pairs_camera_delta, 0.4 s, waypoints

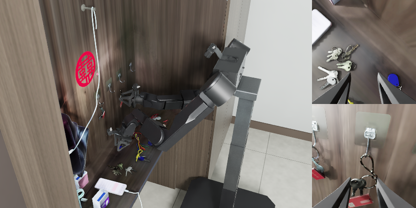R -201 -42 1954, -98 -13 18, 22 -64 74, 40. L -215 240 1867, -44 83 35, -39 -53 75, 45. Camera 1355, 0 -83 -56

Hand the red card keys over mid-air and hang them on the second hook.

R: position x=-14 y=-3 z=+5 rotation rx=-0.6 ry=-0.4 rz=-0.5 grip=-40 | L: position x=+0 y=+2 z=+1 rotation rx=+0.2 ry=+0.4 rz=-0.8 grip=+1
